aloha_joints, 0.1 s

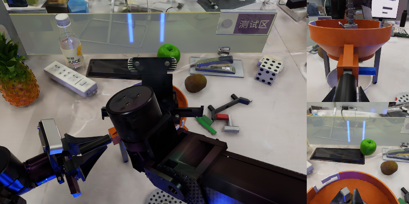R joints 48 99 72 3 47 18, 414 -27 236, 95 -1 -30, -1 -100 -1, 10. L joints -12 114 31 87 51 -1, 361 85 126, 46 -89 4, -89 -46 -1, 20. Camera 71 -26 604, 65 -1 -76, -1 -100 0
[-0.210, 1.984, 0.548, 1.522, 0.882, -0.023, 0.23, 0.841, 1.724, 1.258, 0.059, 0.818, 0.313, 0.11]

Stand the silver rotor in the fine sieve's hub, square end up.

[-0.210, 1.984, 0.548, 1.522, 0.882, -0.023, 0.00, 0.840, 1.740, 1.232, 0.098, 0.809, 0.314, 0.00]
